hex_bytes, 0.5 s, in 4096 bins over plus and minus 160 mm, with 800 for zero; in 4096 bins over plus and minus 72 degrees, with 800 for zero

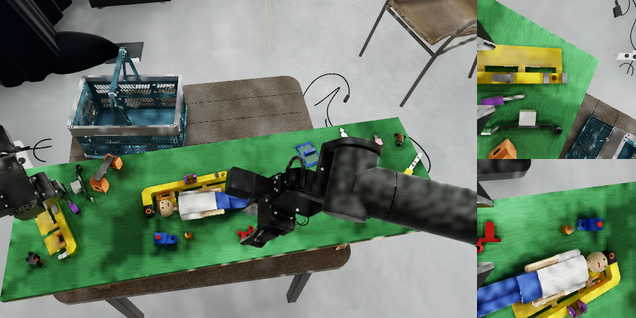R 23 728 310, -50 86 3, 6 -1 100, 59. L -409 717 356, -20 94 29, 82 0 57, 58. Camera 937, 0 84 55, 100 0 0

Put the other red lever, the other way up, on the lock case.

7B27F89E98038018018EF8057FF7FC800800800743
